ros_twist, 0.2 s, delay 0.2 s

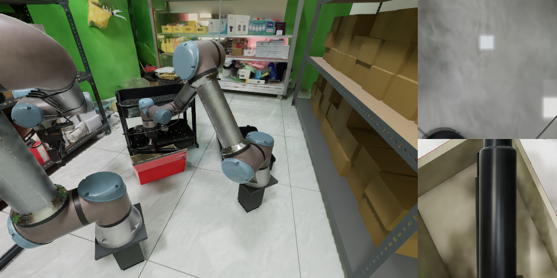R 483 74 173, 1 0 -100, 91 -41 1, 28. L 360 476 321, 0 -1 -100, -100 0 0, 87. Camera -499 191 835, 76 -38 -53, -44 -90 0

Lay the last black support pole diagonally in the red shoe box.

right_twist: {linear: {x: -0.002, y: 0.001, z: -0.057}, angular: {x: 0.00, y: 0.00, z: 0.00}}
right_gripper: {position: 0.000}
left_twist: {linear: {x: 0.000, y: 0.000, z: 0.000}, angular: {x: 0.00, y: 0.00, z: 0.00}}
left_gripper: {position: 0.088}
